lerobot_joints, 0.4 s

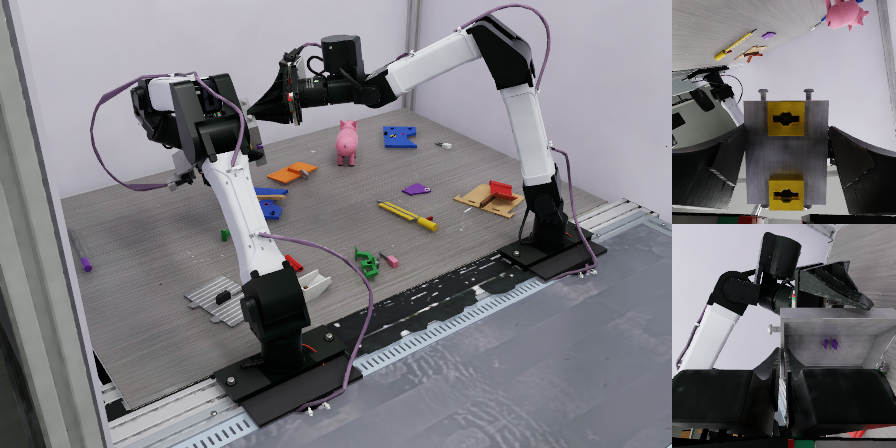R joints 37 110 79 24 -19 64, 406 112 252, 55 83 -11, 28 -30 -91, 4. L joints -4 133 119 -72 60 -68, 436 108 179, -3 -87 -49, 89 -24 38, 89. Camera -726 720 745, 71 -50 -50, -58 -82 0
{"right_j1.pos": 37.3, "right_j2.pos": 110.3, "right_j3.pos": 79.3, "right_j4.pos": 24.3, "right_j5.pos": -18.8, "right_j6.pos": 63.9, "right_grip.pos": 4, "left_j1.pos": -4.4, "left_j2.pos": 133.5, "left_j3.pos": 118.8, "left_j4.pos": -72.1, "left_j5.pos": 60.3, "left_j6.pos": -68.5, "left_grip.pos": 99}

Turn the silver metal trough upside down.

{"right_j1.pos": 37.3, "right_j2.pos": 110.0, "right_j3.pos": 79.3, "right_j4.pos": 24.8, "right_j5.pos": -19.6, "right_j6.pos": 64.0, "right_grip.pos": 0, "left_j1.pos": -0.5, "left_j2.pos": 137.2, "left_j3.pos": 129.8, "left_j4.pos": -86.9, "left_j5.pos": 59.6, "left_j6.pos": -60.4, "left_grip.pos": 100}
